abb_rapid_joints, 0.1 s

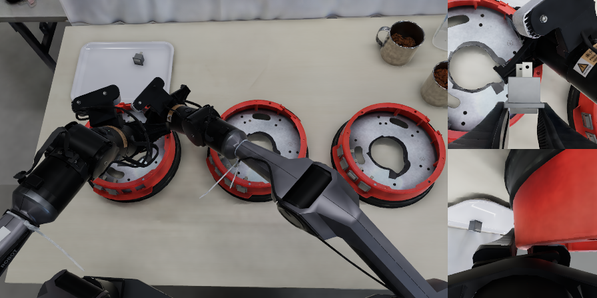R joints 51 153 -128 16 15 -18, 421 257 67, 45 68 -58, -83 55 0, 13. L joints -22 71 -50 15 48 -47, 285 228 208, 48 2 -88, 27 -95 13, 23. Camera 0 1 853, 38 8 -92, 6 -100 -7
T_ROB_R: MoveAbsJ [50.9,153.3,-128.5,15.6,14.7,-18.0], vmax, fine, tool0;
T_ROB_R: g_MoveTo 12.6;
T_ROB_L: MoveAbsJ [-22.5,70.9,-50.2,14.7,48.4,-46.7], vmax, fine, tool0;
T_ROB_L: g_MoveTo 23.5;

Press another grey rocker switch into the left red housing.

T_ROB_R: MoveAbsJ [51.4,154.1,-127.8,15.3,15.8,-18.1], vmax, fine, tool0;
T_ROB_R: g_MoveTo 0.0;
T_ROB_L: MoveAbsJ [-23.9,68.9,-44.2,16.2,47.1,-49.2], vmax, fine, tool0;
T_ROB_L: g_MoveTo 17.0;
